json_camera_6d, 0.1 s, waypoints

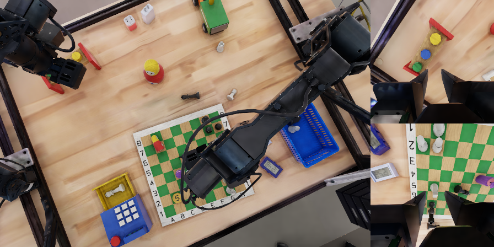R 86 71 638, 0 11 99, -92 39 -4, 38. L -325 -128 609, -2 10 100, 94 35 -2, 27. Camera 704, 0 -11 -99
{"right": {"position": [0.086, 0.071, 0.638], "rotation": [0.396, 0.912, -0.102, -0.918, 0.394, -0.041], "gripper": 0.038}, "left": {"position": [-0.325, -0.128, 0.609], "rotation": [0.354, -0.930, 0.096, 0.935, 0.354, -0.016], "gripper": 0.027}}

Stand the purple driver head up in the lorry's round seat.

{"right": {"position": [0.086, 0.066, 0.607], "rotation": [0.284, 0.948, -0.144, -0.959, 0.278, -0.062], "gripper": 0.038}, "left": {"position": [-0.318, -0.108, 0.605], "rotation": [0.511, -0.856, 0.080, 0.859, 0.513, -0.002], "gripper": 0.025}}
